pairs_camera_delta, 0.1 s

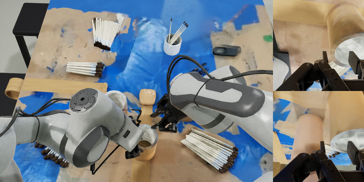R 63 107 886, -58 43 69, 4 87 -50, 41. L 9 179 841, 37 47 80, -5 -85 52, 40. Camera 993, 0 -51 -86

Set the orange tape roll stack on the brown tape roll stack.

R: position x=-3 y=+1 z=-3 rotation rx=-0.7 ry=-0.7 rz=-0.3 grip=-1 | L: position x=+0 y=+2 z=+1 rotation rx=+0.4 ry=+0.1 rz=+0.1 grip=-1
